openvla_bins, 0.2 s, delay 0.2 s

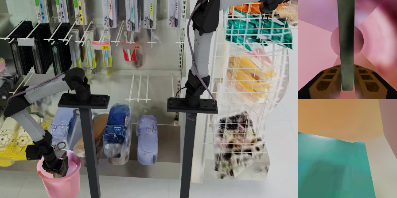R 472 -372 1593, 5 -4 100, 100 1 -5, 94. L -465 373 1875, 7 69 72, 97 13 -21, 18. Camera 1418, 0 -82 -57

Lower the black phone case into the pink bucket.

128 128 128 128 128 128 255 128 132 131 128 128 128 0
